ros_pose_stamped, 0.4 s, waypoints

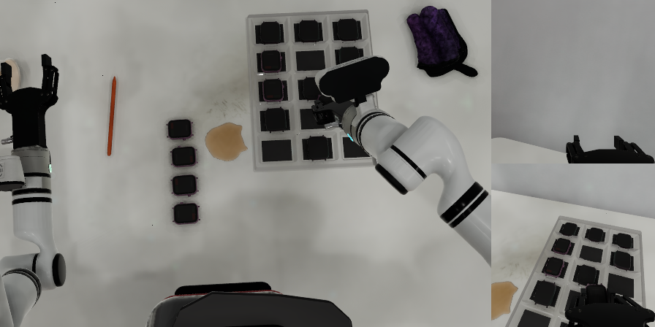R 426 -176 56, 51 13 -85, 26 -97 0, 36. L 484 317 141, 100 7 -1, 7 -98 19, 62. Camera 96 -9 1033, 23 -1 -97, -6 -100 0
right_pose: {position: {x: 0.4256, y: -0.1763, z: 0.0560}, orientation: {x: -0.953, y: -0.126, z: -0.273, w: 0.034}}
right_gripper: {position: 0.0357}
left_pose: {position: {x: 0.4845, y: 0.3165, z: 0.1414}, orientation: {x: 0.706, y: 0.090, z: 0.701, w: 0.042}}
left_gripper: {position: 0.0620}

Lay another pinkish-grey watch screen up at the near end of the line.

right_pose: {position: {x: 0.3396, y: -0.0779, z: 0.0541}, orientation: {x: -0.894, y: -0.355, z: -0.255, w: 0.100}}
right_gripper: {position: 0.0245}
